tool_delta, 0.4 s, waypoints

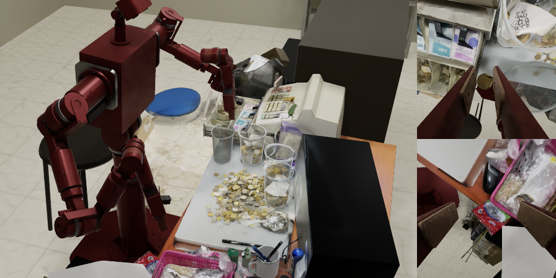R -157 1128 1184, 22 97 -7, 32 -14 -94, 74. L 99 1108 1799, 13 99 3, -7 4 -100, 19. Camera 1280, 0 56 83, 100 0 0

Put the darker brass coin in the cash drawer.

R500500500500500500500 L453387551496478510496
